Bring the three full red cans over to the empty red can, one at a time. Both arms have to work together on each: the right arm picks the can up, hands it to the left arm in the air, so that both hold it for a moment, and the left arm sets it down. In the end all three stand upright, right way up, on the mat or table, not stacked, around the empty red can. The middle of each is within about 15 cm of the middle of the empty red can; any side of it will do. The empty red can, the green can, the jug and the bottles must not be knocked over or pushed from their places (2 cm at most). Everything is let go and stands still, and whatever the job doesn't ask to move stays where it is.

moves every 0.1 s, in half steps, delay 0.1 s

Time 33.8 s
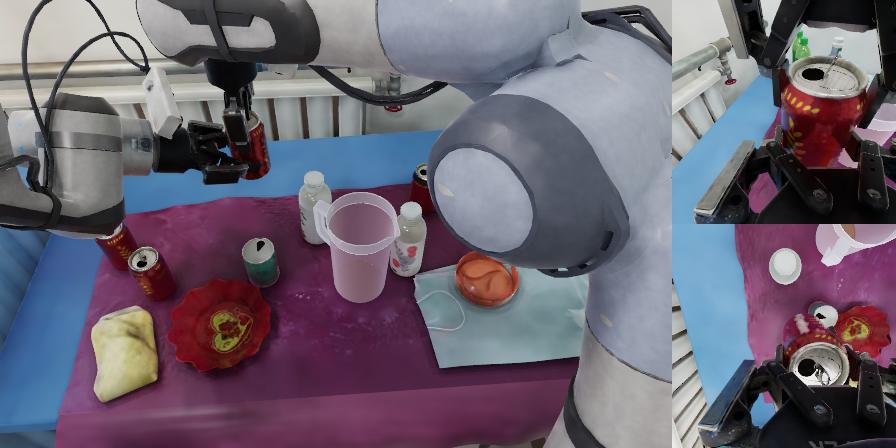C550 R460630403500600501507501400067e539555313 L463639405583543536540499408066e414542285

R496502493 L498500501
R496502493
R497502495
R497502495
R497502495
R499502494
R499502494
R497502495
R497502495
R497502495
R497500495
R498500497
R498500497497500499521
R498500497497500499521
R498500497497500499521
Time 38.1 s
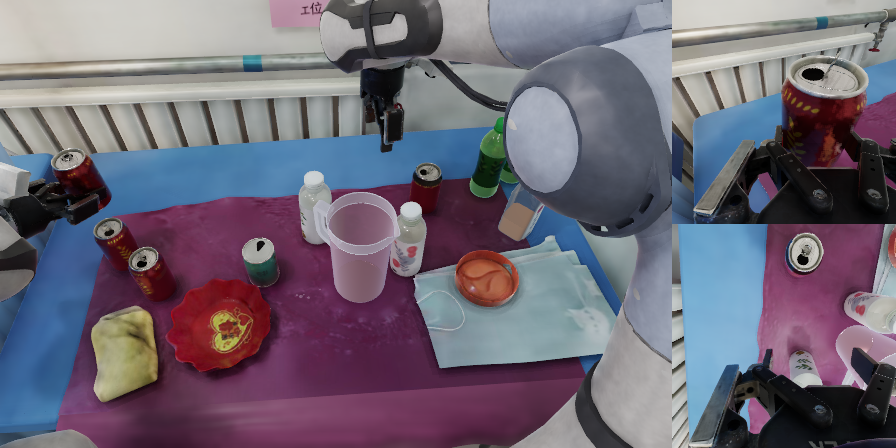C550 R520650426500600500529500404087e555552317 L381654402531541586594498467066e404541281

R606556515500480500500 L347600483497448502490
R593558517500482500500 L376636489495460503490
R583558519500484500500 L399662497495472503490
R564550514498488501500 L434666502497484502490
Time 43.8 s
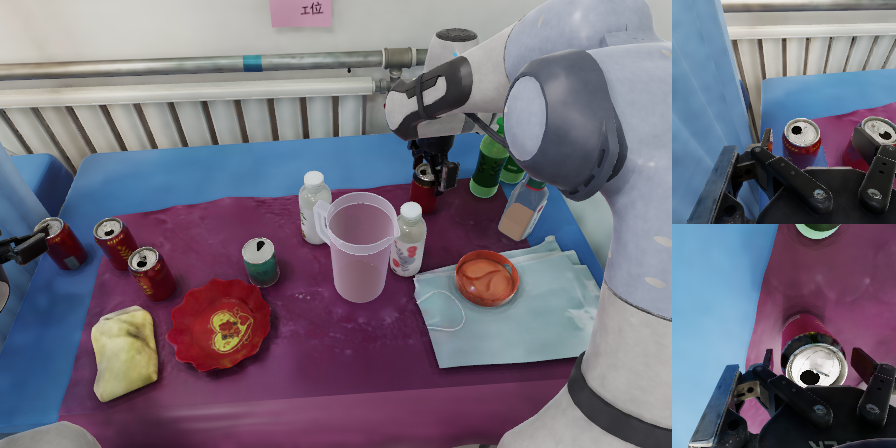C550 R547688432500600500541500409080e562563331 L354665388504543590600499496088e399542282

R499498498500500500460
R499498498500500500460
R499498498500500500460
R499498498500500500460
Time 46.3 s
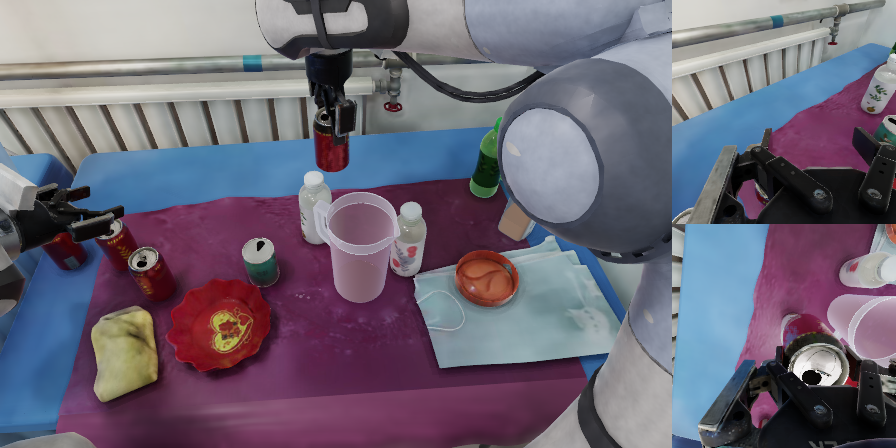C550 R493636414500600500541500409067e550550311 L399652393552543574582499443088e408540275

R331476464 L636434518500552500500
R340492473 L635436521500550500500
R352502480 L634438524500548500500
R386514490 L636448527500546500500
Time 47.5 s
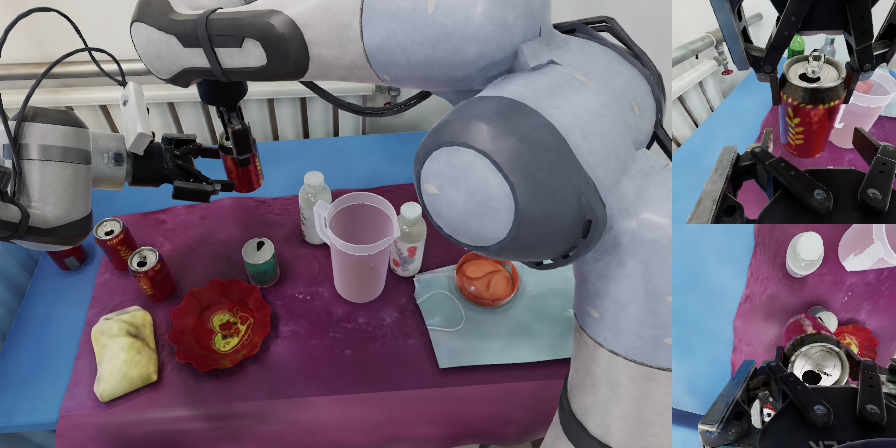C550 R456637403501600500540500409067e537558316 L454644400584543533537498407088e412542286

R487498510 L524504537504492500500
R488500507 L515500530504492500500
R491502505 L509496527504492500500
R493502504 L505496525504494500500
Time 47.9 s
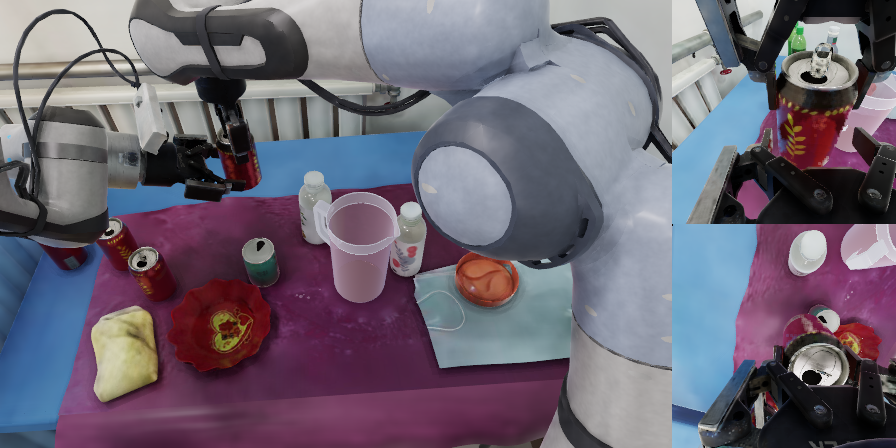C550 R455636403500600500540500409067e536558317 L457646402584543532537497407088e412543289

L502494524504494500500
L502494524504494500500
L502496524504494500500
R503498498 L503496521504494500500
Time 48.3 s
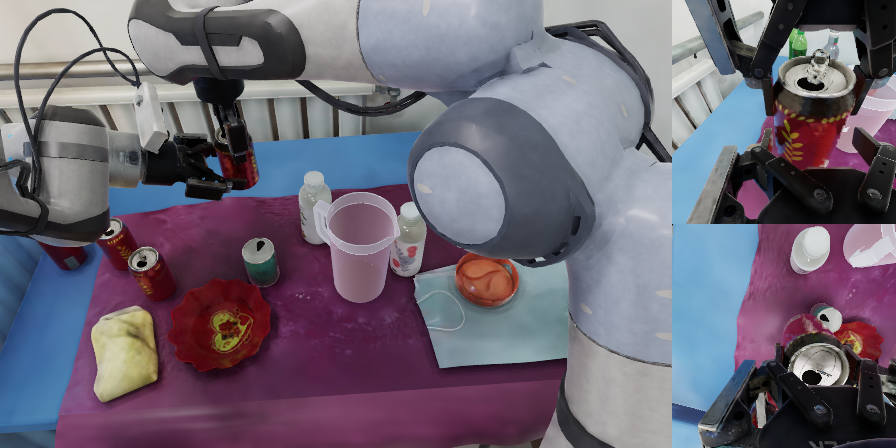C550 R454637404500600500540500409067e536559318 L457645403584543533538498408088e412543289

R503498498 L504498514
R503498498 L501500506
R503498498
R503498498
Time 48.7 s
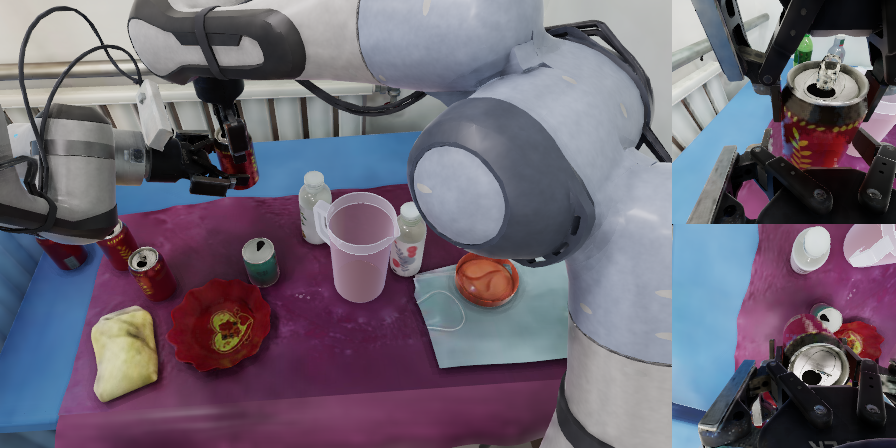C550 R454636404500600500540500409067e536559318 L458645405583543536540499408088e412543290

R503498498
R503498498
R503498498
R503498498
R503498498
R503498498
R503498498
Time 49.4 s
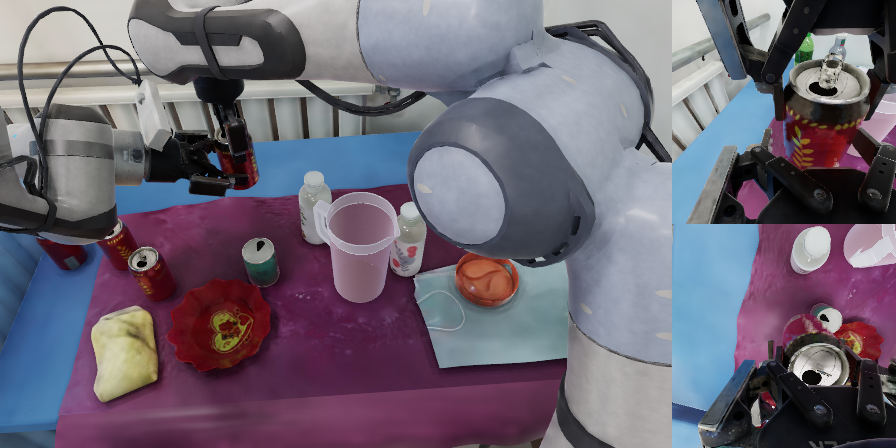C550 R454636404500600500541500409067e536559318 L457645406583543536540499408088e412543290

R503498498
R503498498
hold
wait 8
L499498498500500500460
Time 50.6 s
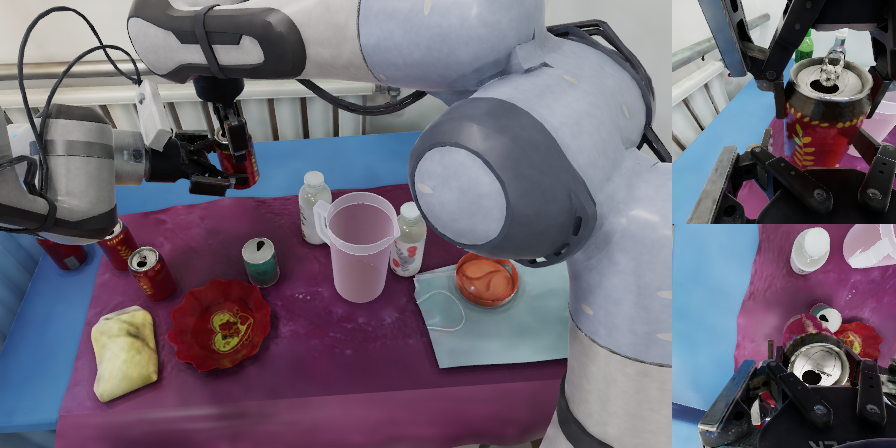C550 R454636404500600500541500409067e536559318 L458645406583543536540499408088e412543290

L499498498500500500460
L499498498500500500460
L499498498500500500460
R497500495 L497500502500500500460
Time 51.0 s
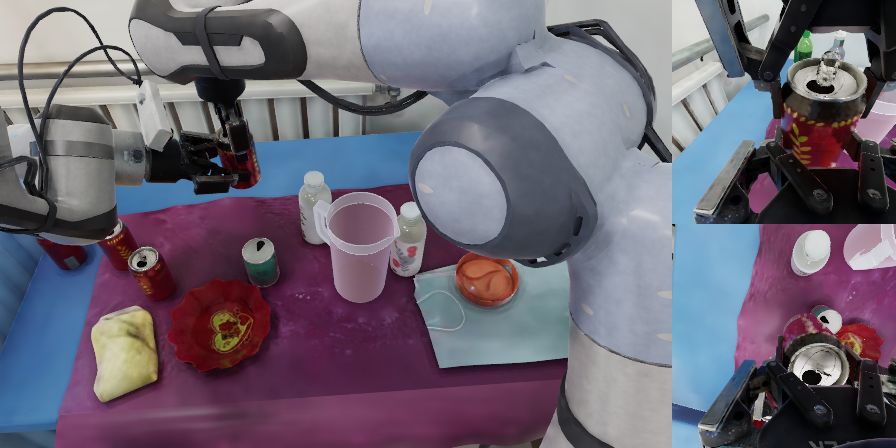C550 R454636404500600501541501409067e536559318 L458645405583542536540499408066e412543290

R497500495 L497500502500500500460
R497500495 L497500502500500500460
R497500495
R497500495
R497500495
R497500495
R497500495
R497500495
R497500495
R497500495
R498500497
R500500496
R500500496
R500500496
R500500496498500501521
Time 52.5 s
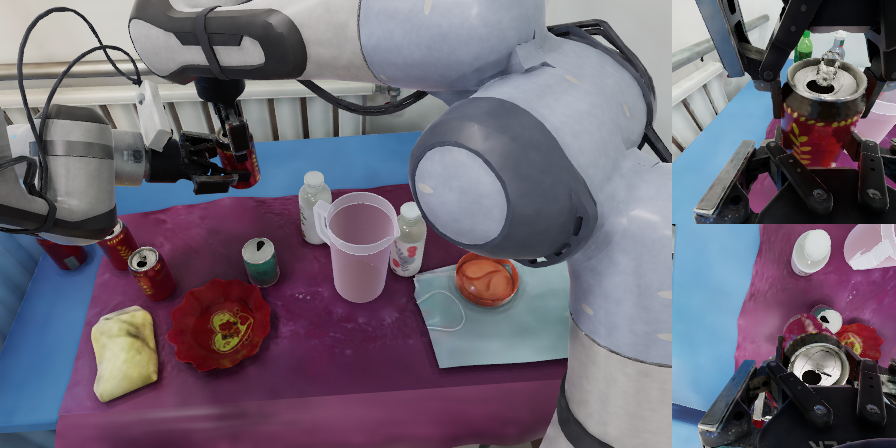C550 R454636404500600501541501409067e536559317 L458645405583542536540499408066e412543290

R500500496498500501521
R500500496498500501521
R500500496498500501517
R499502503500500500505 L506500499
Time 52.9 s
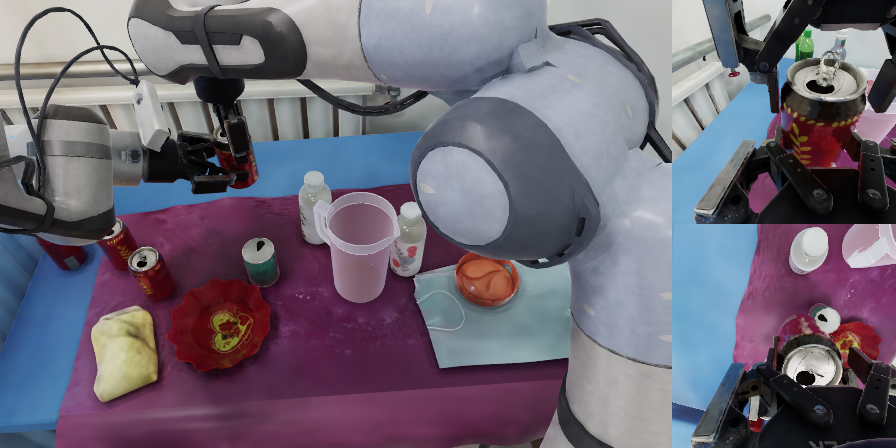C550 R454636403500600500541500409085e536558317 L456645406583542536541499409066e412543290

R500504507 L511500498
R499506510 L512500497
R499506510 L512500497
R499506510 L510500497
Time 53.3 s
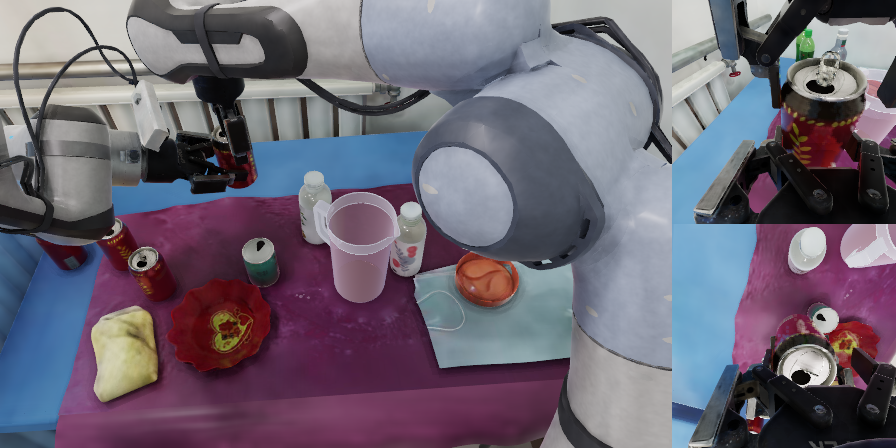C550 R454635403500600500541500409087e536558317 L457645406583542536541499409066e412543290

R499506510 L506500499
R498506508
R498506508
R504498511
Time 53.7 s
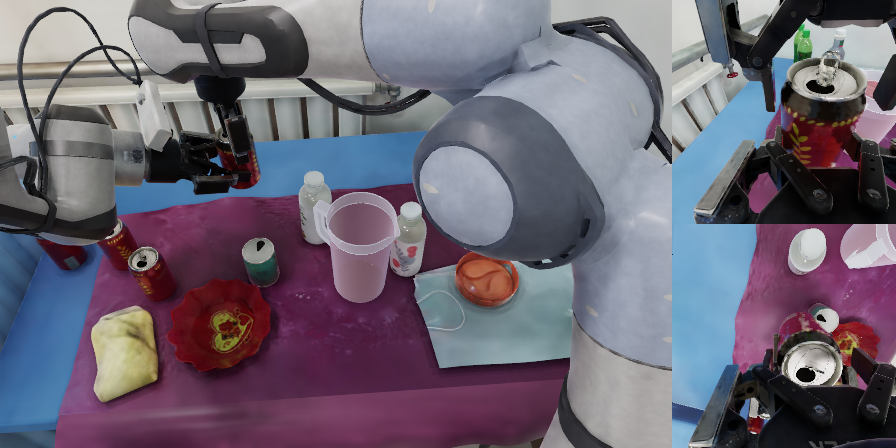C550 R455636403500600500541500409087e537558317 L458645405583542536540499408066e412543290

R514490515
R531472521 L478500494
R547458528 L457502486
R568442532 L416508470500494500490
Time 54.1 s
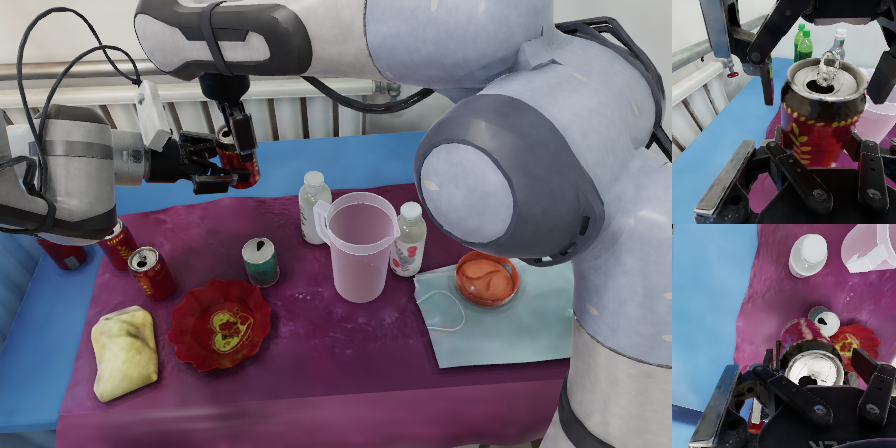C550 R457635405500600500541500409087e537558317 L457645405583542536540499408066e412543290

R585432534 L382512456500490500490
R586432529 L351518443500476500490
R580438523 L339518434502464499490
R564450514 L336516429502452499490
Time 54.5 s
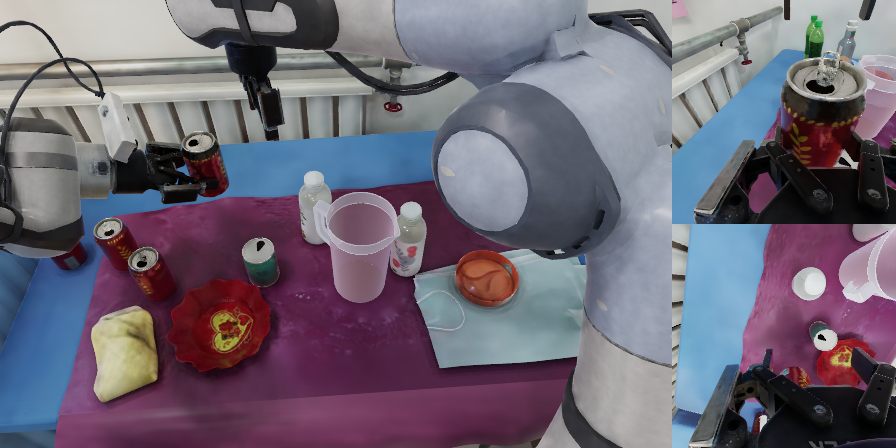C550 R468629412500600500541500409087e541556317 L439649403579544542547499412066e409543288

R551460508 L340510429503442498490
R539468503 L341510433503434498490
R531474501 L342512435504430500490
R524476498 L340514436503430501490
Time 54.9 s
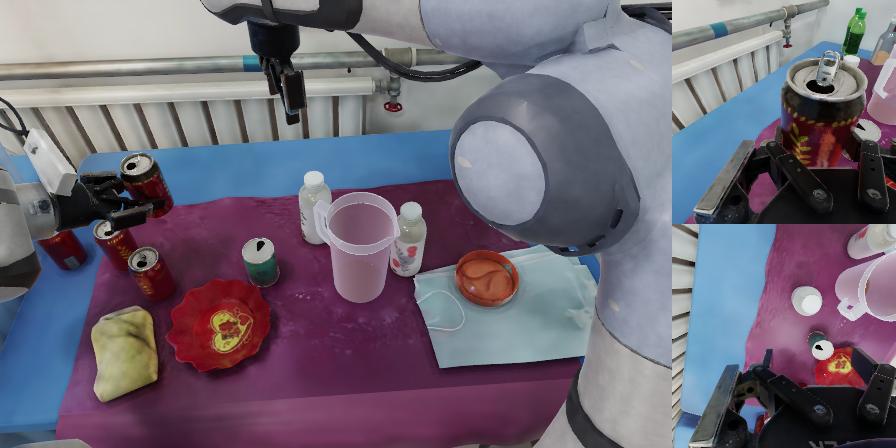C550 R476624415500600500541500409087e544555317 L413653396565543562570498428066e407541280

R521476497 L338516437503430501490
R515478494 L336518438503430501490
R509480492 L335520439503432501490
R506482490 L343540441503436501490
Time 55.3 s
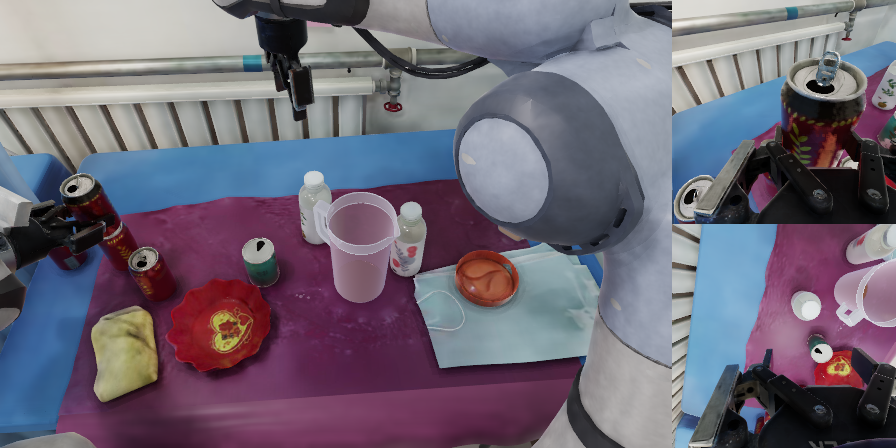C550 R479624416500600500541500409087e545555317 L388658389539543581590499457066e406540275

R503482489 L349560444503440501490
R503482489 L379600455501454502490
R504482491 L403640464498466501490
R504484491 L440656480500480500490
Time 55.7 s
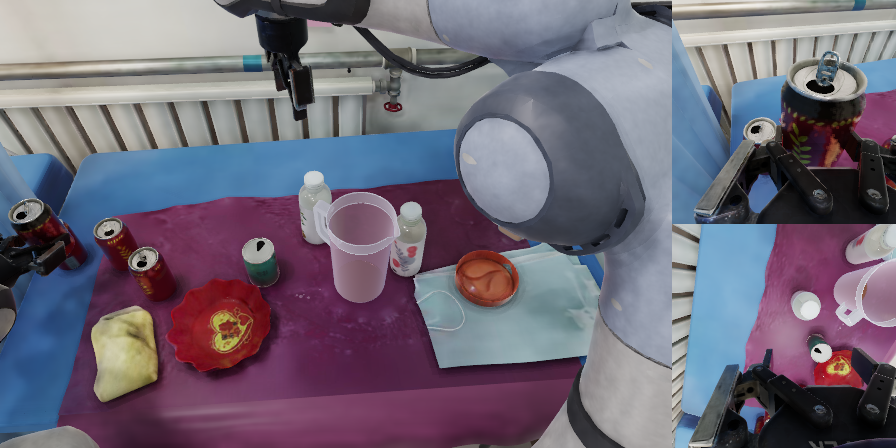C550 R479623416500600500541500409087e545554316 L367666381515542590599500484066e402541277

R503488494 L461660493500490500490
R502496496 L473638502
L478612506
R500506500 L481580507
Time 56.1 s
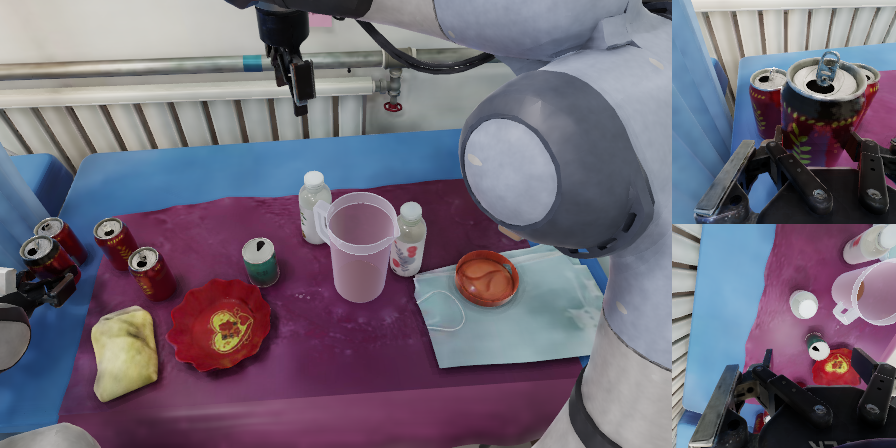C550 R479620415499600500541500409087e545554315 L363687379511543590599499488066e392548294

R499508498 L482554506
R499506498 L486534504503494501490
R497504499 L489524502503494501490
L490512499503494501490
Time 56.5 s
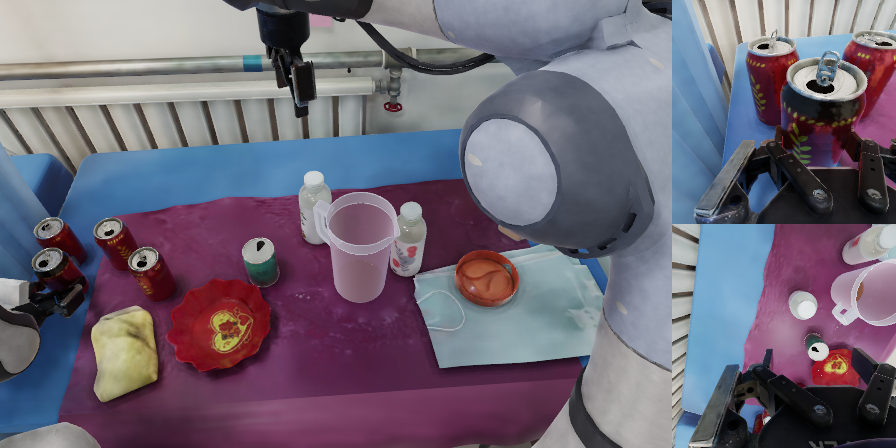C550 R479621415500600500541500409087e545554315 L362696380512543589599498488066e387554303

L492506498504494502490
L492502498504494502490
L494500497504494502490
L494502497
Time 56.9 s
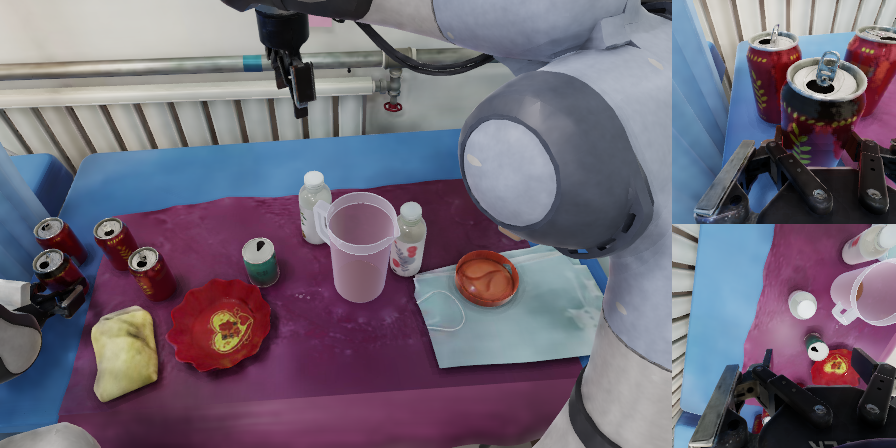C550 R479621414500600500541500409087e545554315 L362697380511543589599499488066e386555305

L496502498
L498502497
L502502496
L504500495
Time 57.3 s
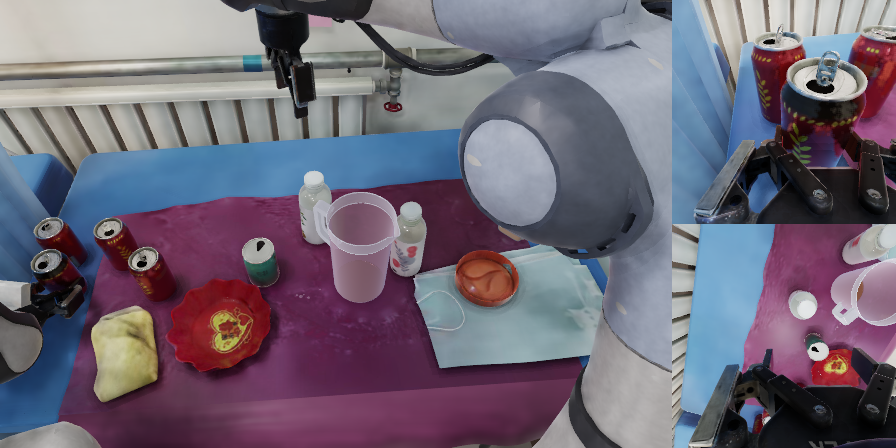C550 R479621415500600500541500409087e545554315 L361697380509542590600500490066e386556305

L504500495
L504500495
L504500495
L502500496
L502500496
L502500496497502499522
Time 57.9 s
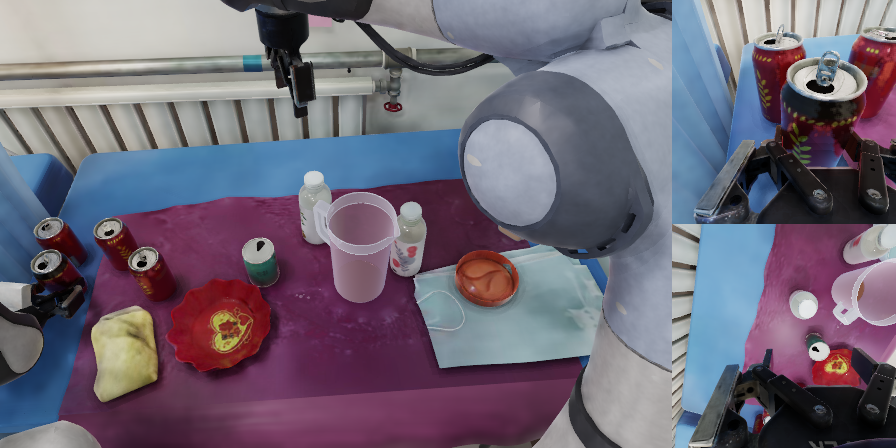C550 R479621415500600500541500409087e545554315 L361697380508542590600500491066e386556305

L502500496497502499522
L503500498497502499522
L503500498497502499516
hold
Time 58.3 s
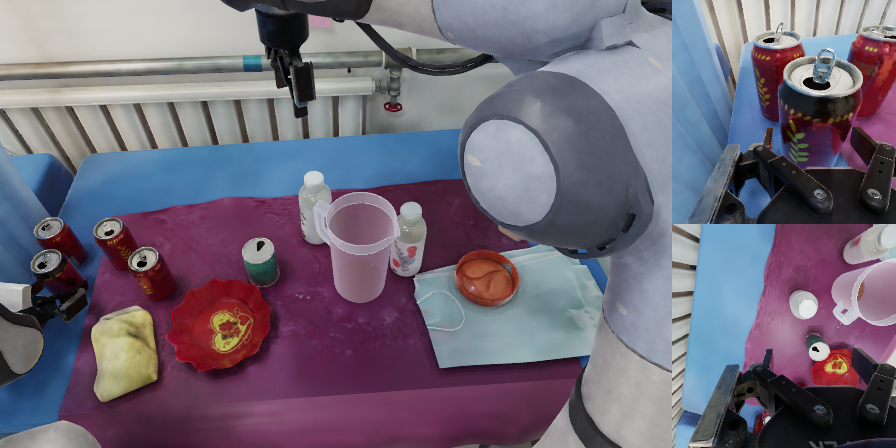C550 R479621415500600500541500409087e545554315 L361697379508542590600499491086e386556305

hold
hold
hold
L499496503
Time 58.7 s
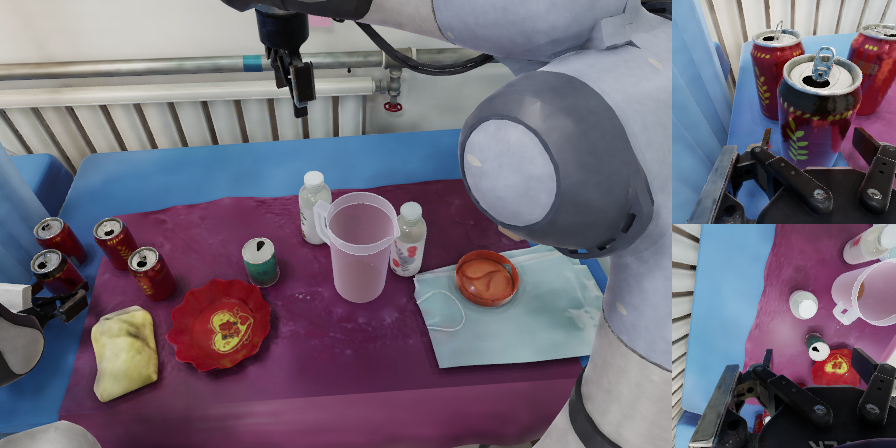C550 R479621415500600500541500409087e545554315 L361698379508542590600499491088e386556305

L499496503
L499498503
hold
L499492487
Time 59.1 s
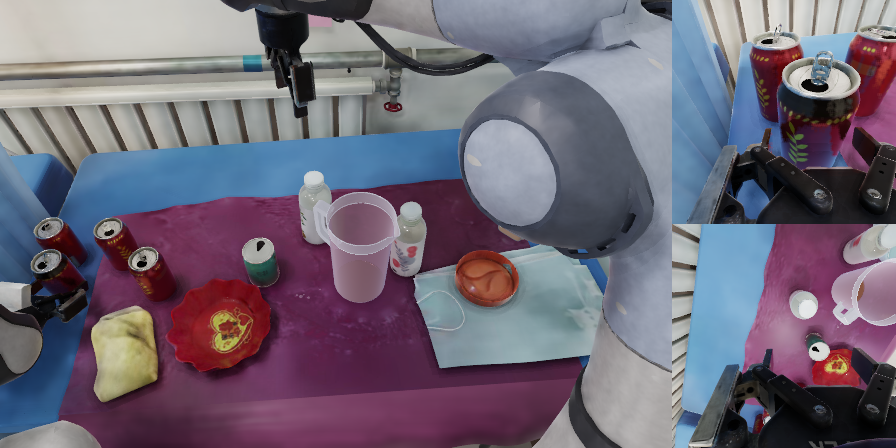C550 R479621415500600500541500409087e545554315 L361697379509543590600500490088e386555304

L496482470
L494452446
L490424423
L492382431
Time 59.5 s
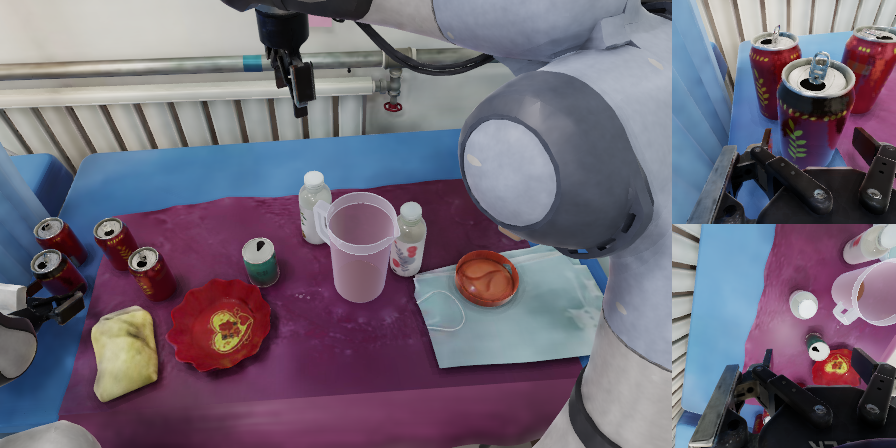C550 R479621415500600500541500409087e545554315 L361695376511544589599499488088e387553301

L498348448504494500500
L504342467506494499500
L510352478506496499500
L512390481506498499500
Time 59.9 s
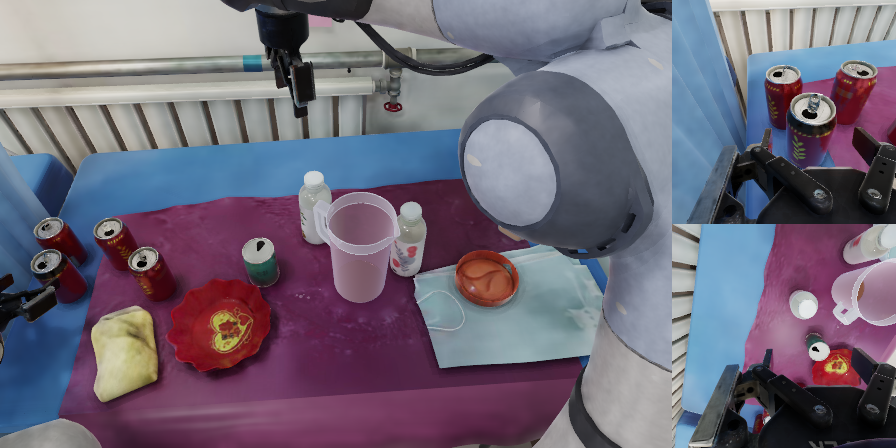C550 R479621415500600500541500409087e545554315 L358678370510544589599500489088e395544284

L512426484
L511462487
L508486491
L505500493
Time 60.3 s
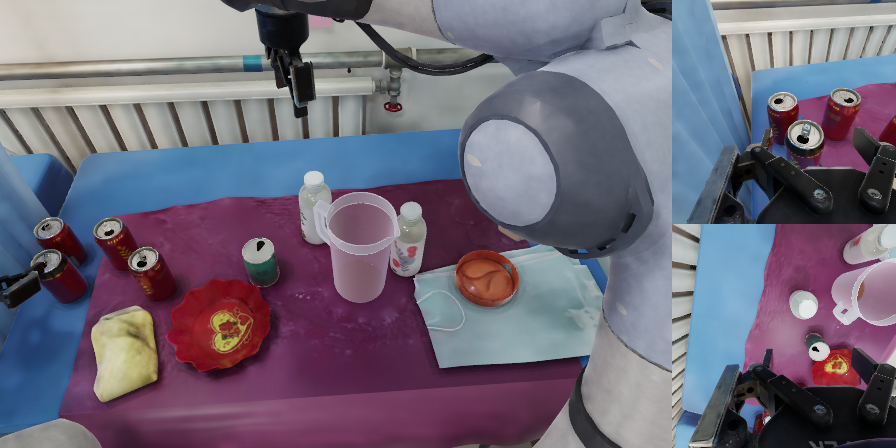C550 R479621415500600500541500409087e545554315 L359665368509543590599500490088e403539270

L502502496
L502502496
hold
hold
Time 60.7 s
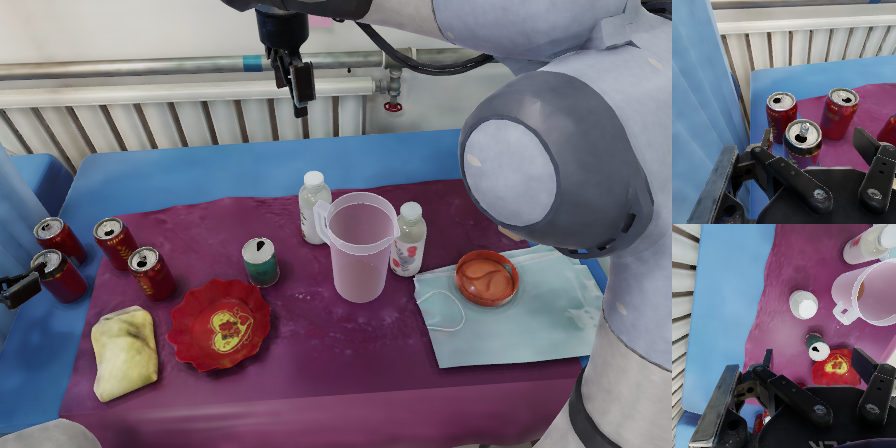C550 R479621415500600500541500409087e545554315 L360665368509543590599500490088e404539269

hold
hold
L502498503
L502498503
hold
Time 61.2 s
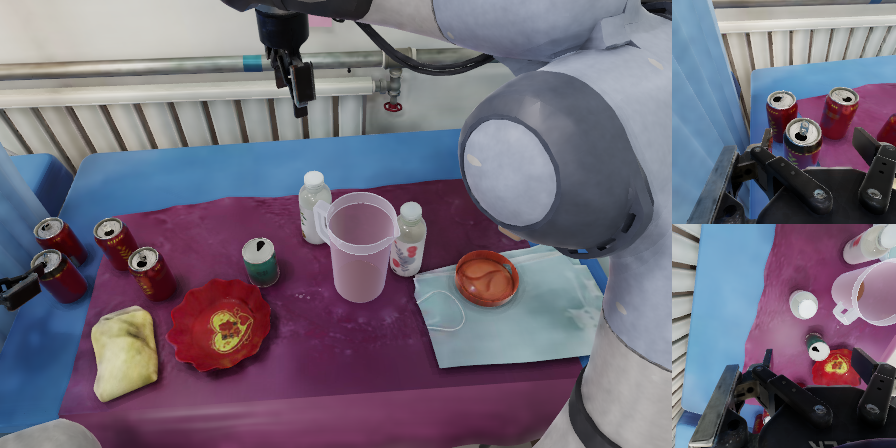C550 R479621415500600500541500409087e545554315 L360665367509543590600499490088e404539269

hold
hold
hold
hold
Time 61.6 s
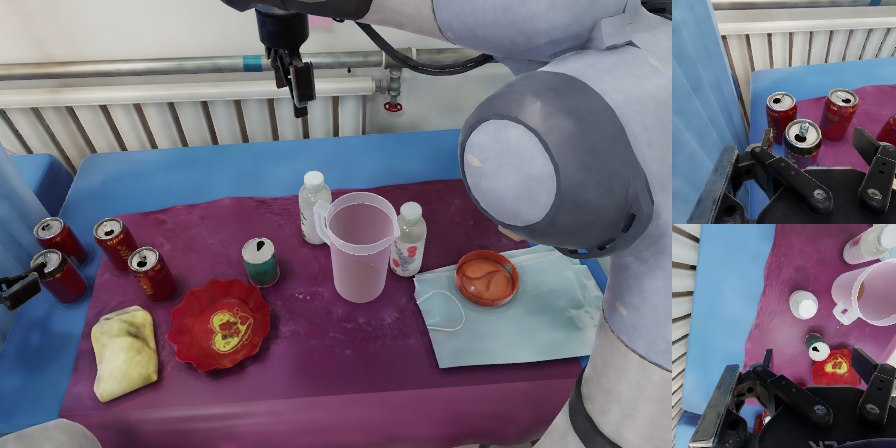C550 R479621415500600500541500409087e545554315 L360665368509542590600499490088e404539269

hold
hold
hold
hold
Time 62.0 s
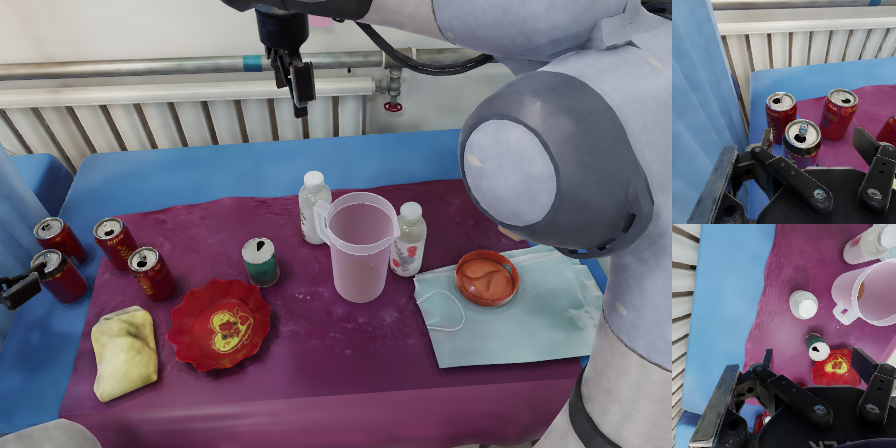C550 R479621415500600500541500409087e545554315 L360665368509542590599499490088e404539269

hold
hold
hold
hold
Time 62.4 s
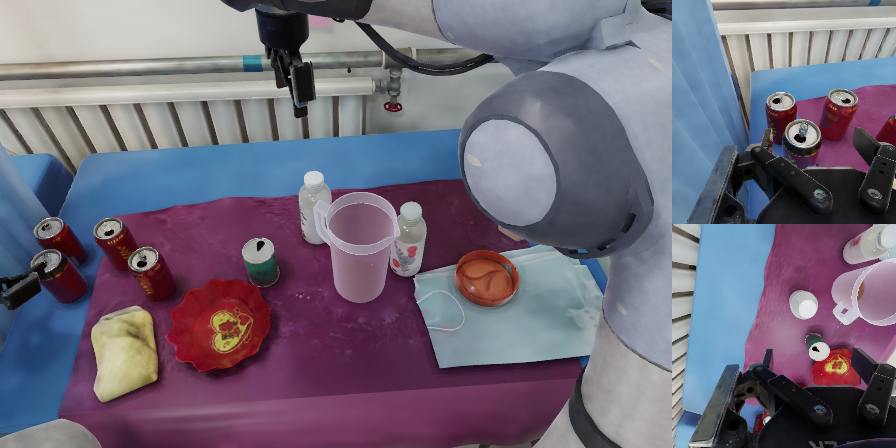C550 R479621415500600500541500409087e545554315 L360665368509542590599499490088e404539269

hold
hold
hold
hold
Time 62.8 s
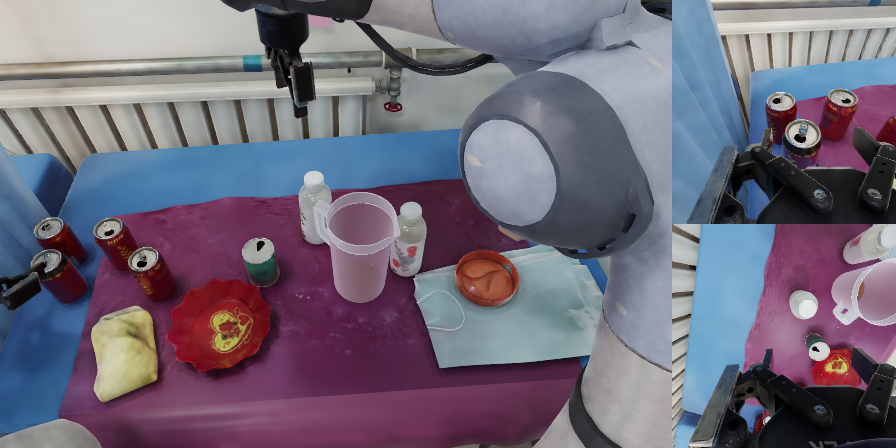C550 R479621415500600500541500409087e545554315 L360665368509542590599499490088e404539269

done
